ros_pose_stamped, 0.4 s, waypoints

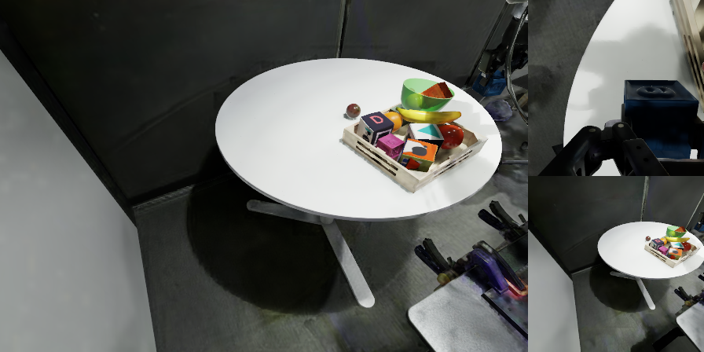R 538 -352 165, 2 1 -100, 31 95 2, 48. Camera 148 550 571, 65 -25 -71, -43 -90 -8
pose: {position: {x: 0.5383, y: -0.3522, z: 0.1652}, orientation: {x: 0.159, y: 0.987, z: 0.008, w: 0.009}}
gripper: {position: 0.0484}

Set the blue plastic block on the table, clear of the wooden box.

pose: {position: {x: 0.5527, y: -0.4034, z: 0.0702}, orientation: {x: 0.312, y: 0.950, z: 0.001, w: -0.002}}
gripper: {position: 0.0082}
